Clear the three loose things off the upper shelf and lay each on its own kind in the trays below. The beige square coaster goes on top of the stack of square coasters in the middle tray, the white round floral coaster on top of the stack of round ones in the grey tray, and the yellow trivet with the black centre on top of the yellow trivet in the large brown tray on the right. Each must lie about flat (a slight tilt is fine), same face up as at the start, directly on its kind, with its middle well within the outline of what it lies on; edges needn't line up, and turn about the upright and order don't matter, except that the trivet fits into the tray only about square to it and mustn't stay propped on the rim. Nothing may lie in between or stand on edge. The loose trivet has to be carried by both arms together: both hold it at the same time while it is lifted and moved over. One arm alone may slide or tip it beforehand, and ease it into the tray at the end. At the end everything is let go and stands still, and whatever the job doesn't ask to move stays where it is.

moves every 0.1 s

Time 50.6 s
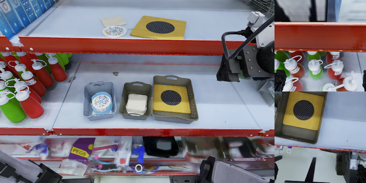C547 R571561322497588548600500505094 L377560339499554584600499502094

L514495499
L527490497500501500500
L540484495
L549475494501502501500
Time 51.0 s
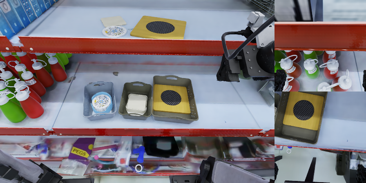C547 R571561322497588548600500505094 L383559339499555584600500501094

L553475493
L538485494
L537491494498501496500
L538492493498501495500
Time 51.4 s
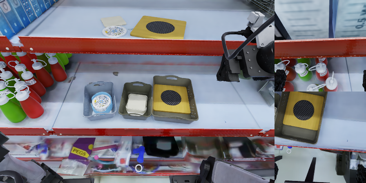C547 R571561322497588548600500505094 L395553338500553585600503498094

L546489492498501495500
L538489492499500496500
L539488492499500497500
L540491493498500496500
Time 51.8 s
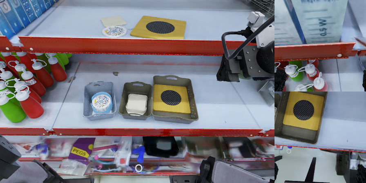C547 R571561322497588548600500505094 L406548337502553585600503496094

L546490493497500496500
L535492492498499496500
L534492491498498497500
L535492492498498497500
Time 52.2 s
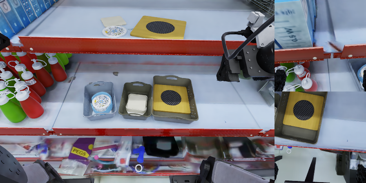C547 R571561322497588548600500505094 L417545337505554584600502493094

L544490493498499497500
L532492492498498497500
L530492491498496497500
L531492493498496497500
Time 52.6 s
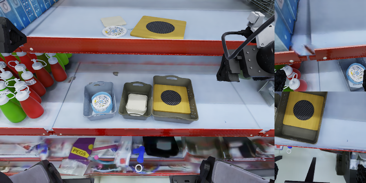C547 R571561322497588548600500505094 L429543336508555583599500490094

L540489494499498498500
L527488492500496499500
L524487492501494500500
L526486494501493500500
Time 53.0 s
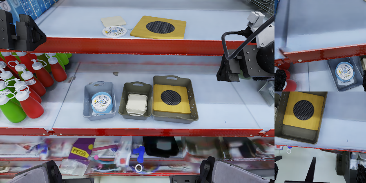C547 R571561322497588548600500505094 L442543336512558581599499486094

L536484495502495500500
L519482494503492500500
L514482496504490500500
L516482497504490500500
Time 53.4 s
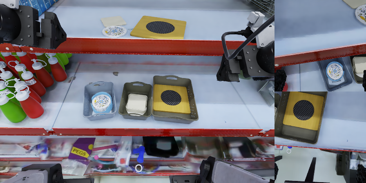C547 R571561322497588548600500505094 L455541336514559580598500483094

L531483498504493499500
L516485499503491499500
L511486502503489499500
L514487503503489499500
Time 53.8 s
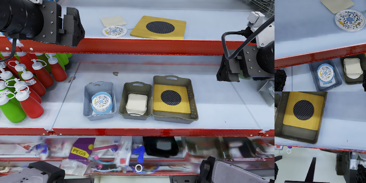C547 R571561322497588548600500505094 L466538335515558580598501481094

L526486502503493499500
L516487502503492499500
L508487503504490499500
L504486500504491498500
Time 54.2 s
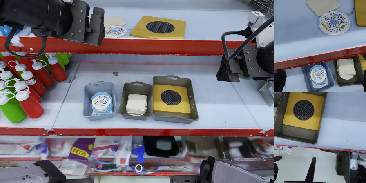C547 R571561322497588548600500505094 L477539337515559579598502481094

L507484499505494498500
L506486501504494498500
L504489501503494499500
L502489500503494499500
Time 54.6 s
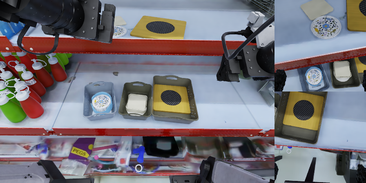C547 R571561322497588548600500505094 L482537337514558580598502481094

L501489500503495499500
L500489500503495498500
L500489500503496498500
L501489500503496499500
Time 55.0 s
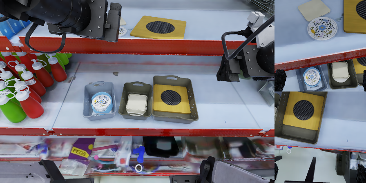C547 R571561322497588548600500505094 L484537337514558580598501482094

L499490499503496499500
L496490499503496499500
L493491499503496499500
L493491499503496499500
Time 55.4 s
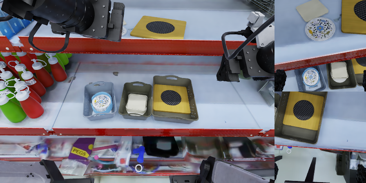C547 R571561322497588548600500505094 L486537337514558580598501482094

L493491499503496499500
L493491499503496499500
L494491499503497499500
L496494499
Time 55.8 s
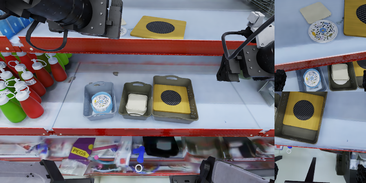C547 R571561322497588548600500505094 L484535338512557582599501485094

L497497499
L498498499
L499498499
L499498499
L499498499
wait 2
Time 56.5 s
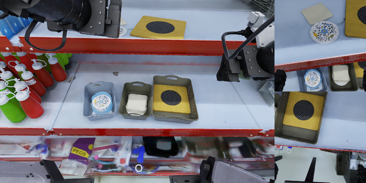C547 R571561322497588548600500505094 L484535338511556582599501486094

hold
hold
hold
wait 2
L502506510497502501500
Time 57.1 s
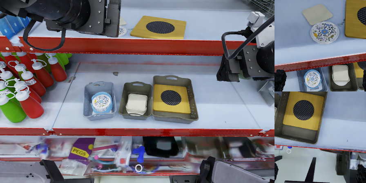C547 R571561322497588548600500505094 L484534337512556582599501485094

L504512520495504501500
L508518532492505502500
L515522541490508502500
L519518536491509501500
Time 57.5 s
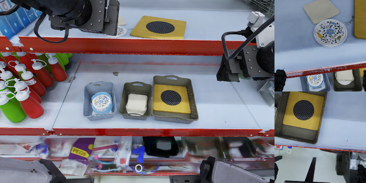C547 R571561322497588548600500505094 L482539346509563577599502486094

L519514534492508500500
L518510531493507499500
L514510530493506500500
L510513521493505501500
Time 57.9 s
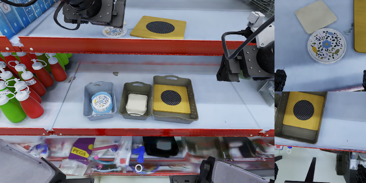C547 R571561322497588548600500505094 L485541355512567573599500483094

L509515516492505502500
L508513514492504502500
L507513515493503502500
L506516514492503502500
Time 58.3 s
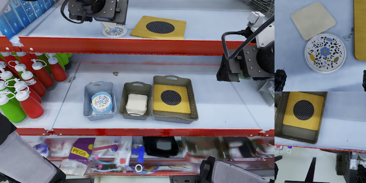C547 R571561322497588548600500505094 L486541359513570570598500482094

L505517512492503502500
L504515512493503502500
L505515511494503502500
L505515511493503502500
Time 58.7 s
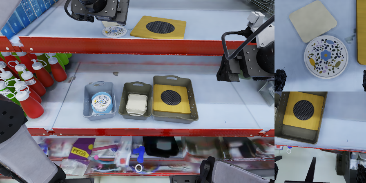C547 R571561322497588548600500505094 L486543362512572568598500482094

L505514509494503501500
L504513507495502501500
L503513504495502501500
L504513504496502501500
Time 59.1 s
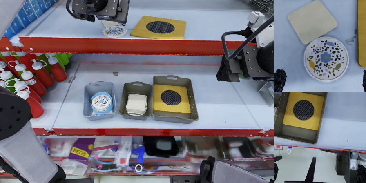C547 R571561322497588548600500505094 L487543363512573567598500481094

L504512504496502501500
L504512505496502501500
L504511505496502501500
L502509503497502501500
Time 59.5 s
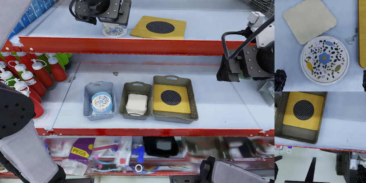C547 R571561322497588548600500505094 L487546364513576564598500480094

L501503501
L500498499
L500498499
L499498499
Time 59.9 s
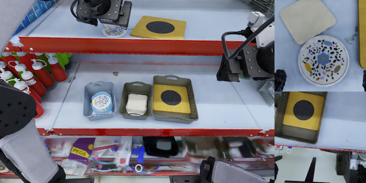C547 R571561322497588548600500505094 L488547365513576563598500479094

L499498499
L499498499
L499498499
L499498499
L499498499
L499498499
L499498499
L499498499
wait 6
L500504505
L501509511
L501510511
L504513513
L506513512
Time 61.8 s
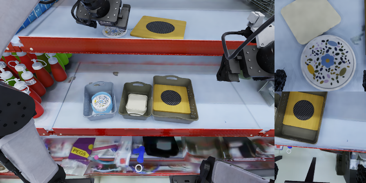C547 R571561322497588548600500505094 L487550366512577562598501480094

L506512512
L505509511503501499500
L505506509503500498500
L505506507503500498500
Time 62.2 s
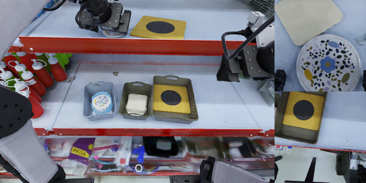C547 R571561322497588548600500505094 L487553367512577562598501480094

L504507506503500498500
L504509506
L504509506
L504509506
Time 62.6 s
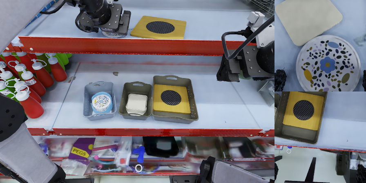C547 R571561322497588548600500505094 L487553367513575564598501480094

L504509506
L504509505
L503508503499500501495
L502508502498500501495
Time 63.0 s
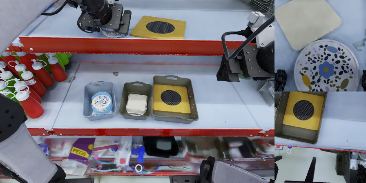C547 R571561322497588548600500505094 L488553369514574566598500480091

L501508500497500501491
L501508500497501501491
L501508500497501501491
L501508499497500501491
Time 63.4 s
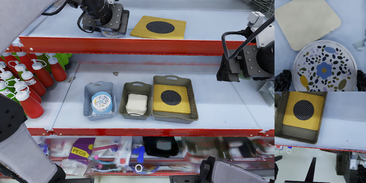C547 R571561322497588548600500505094 L488553369514574566598500480079

L501508499497500501491
L501508499497500501491
L500508499497500501495
L500507499497500501495
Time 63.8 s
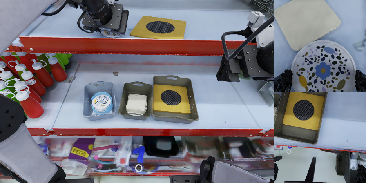C547 R571561322497588548600500505094 L488553369514574566598500480077

L501507499497500501495
L501507499497500501506
L500507499
L500507499
L500507499
L500507499
L500507499
L500507499
L500507499
L500507499
L501500498500500501500
L500493497502500500500
L499482496505500500500
L498470494509499499500
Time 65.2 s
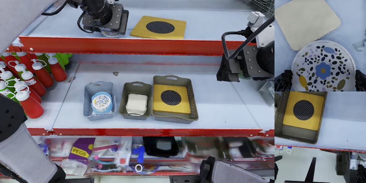C547 R571561322497588548600500505094 L488553369514574566598500480077

L494456490514498498500
L490443486518496497500
L486442473519494496500
L483441461519492495500
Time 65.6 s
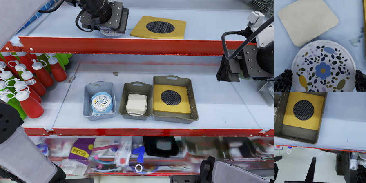C547 R571561322497588548600500505094 L487549365512572569598502480077

L483447458517492495500
L482459457513491496500
L482471458509491497500
L483478459507491498500
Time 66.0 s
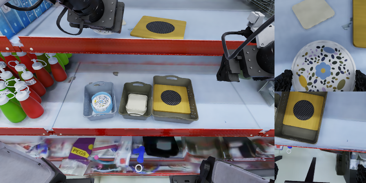C547 R571561322497588548600500505094 L486543351511568573599503483077

L481482457506490497500
L478483455507489497500
L477486456507489496500
L475498466505488496500
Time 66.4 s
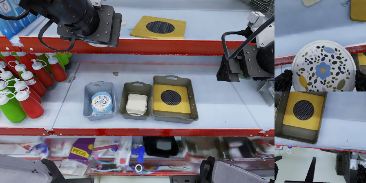C547 R571561322497588548600500505094 L484544338507569572599504486077

L474510477504487496500
L475520485503487496500
L483508492505491496500
L486505497506492494500
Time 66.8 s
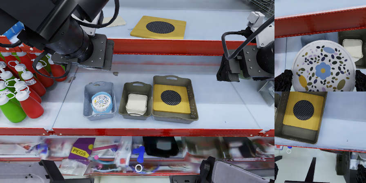C547 R571561322497588548600500505094 L478556331499575566600507494077

L488506501507492493500
L487516501506492493500
L491506504508493492500
L494506506508493490500
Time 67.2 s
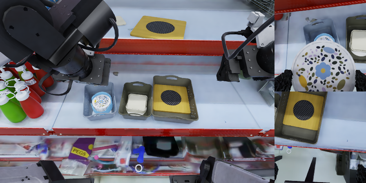C547 R571561322497588548600500505094 L475567329493578562599510498077

L496508508508494489500
L495517507506494490500
L498508508507495490500
L501507510508496490500
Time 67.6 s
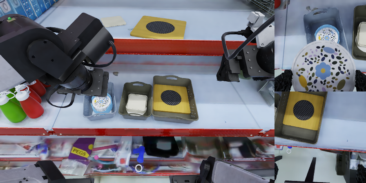C547 R571561322497588548600500505094 L472579329491581557600510501077

L502510512508496490500
L500516512507496491500
L501508512508496491500
L503503513509497491500
